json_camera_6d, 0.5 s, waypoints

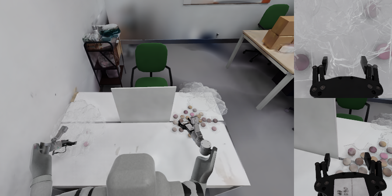R 279 173 1034, -27 -50 82, 96 -25 17, 70. L -614 354 1118, 11 14 98, 98 13 -13, 67. Camera 1124, -2 -66 -75
{"right": {"position": [0.279, 0.173, 1.034], "rotation": [-0.118, -0.829, -0.547, 0.955, -0.246, 0.166], "gripper": 0.070}, "left": {"position": [-0.614, 0.354, 1.118], "rotation": [0.150, -0.981, 0.127, 0.982, 0.133, -0.134], "gripper": 0.067}}

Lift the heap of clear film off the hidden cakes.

{"right": {"position": [0.279, 0.173, 1.034], "rotation": [-0.118, -0.829, -0.547, 0.955, -0.246, 0.166], "gripper": 0.070}, "left": {"position": [-0.614, 0.356, 1.123], "rotation": [0.152, -0.981, 0.121, 0.982, 0.136, -0.133], "gripper": 0.068}}
